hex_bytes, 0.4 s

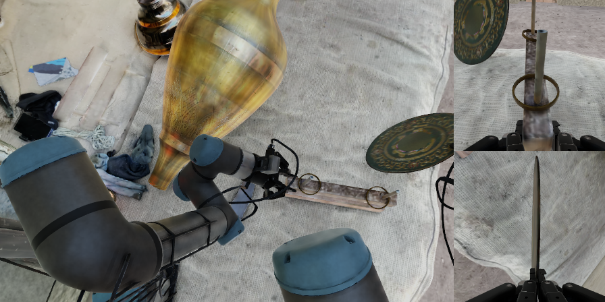R 532 775 254, -4 75 66, -53 -57 63, 4. L 140 903 194, 75 64 -14, -18 0 -98, 34. Camera 1030, -5 95 31, 100 5 0

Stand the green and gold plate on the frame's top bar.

A3AADB506B8567DA1DFF2800800800800800800FE8
